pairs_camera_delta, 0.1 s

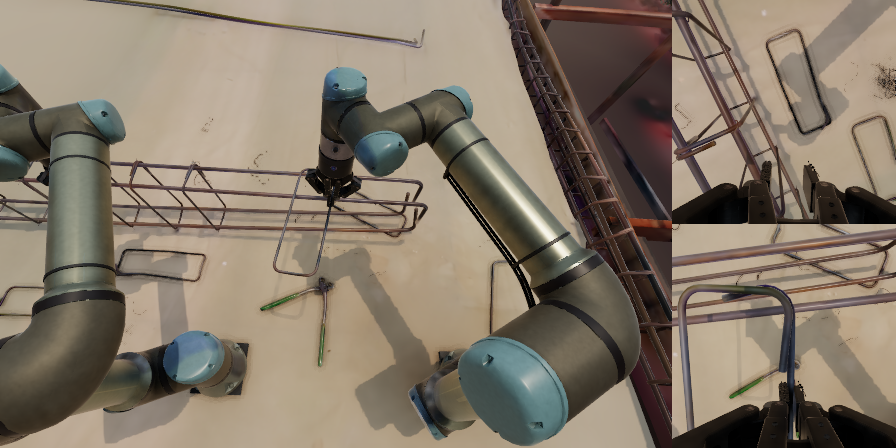R -11 -58 811, -9 57 81, 98 18 -2, 6. L -619 -106 820, -13 43 90, -47 77 -43, 30. Camera 1030, 1 -50 -86

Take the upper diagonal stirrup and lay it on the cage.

R: position x=+0 y=+0 z=+0 grip=-6 | L: position x=+85 y=-28 z=+12 rotation rx=-0.5 ry=+4.6 rz=+8.7 grip=-1
